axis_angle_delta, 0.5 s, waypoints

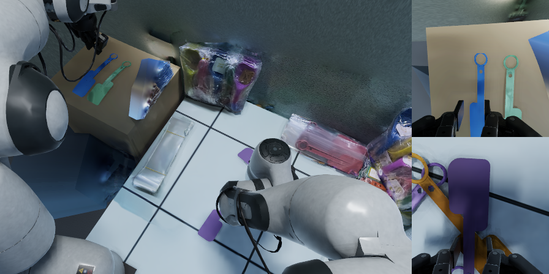R 402 -51 17, -1 0 -100, -97 -25 1, 39. L 559 588 250, 5 13 -99, -8 -99 -14, 32. Camera 84 -38 954, 43 20 -88, 43 -90 0

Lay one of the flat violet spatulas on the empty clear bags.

right position: 0.8 0.3 -2.2; rotation: 0.28 -0.59 -0.76 1.1; gripper: 3.8
left position: 0.0 -0.1 0.0; rotation: -0.35 -0.35 0.87 0.1
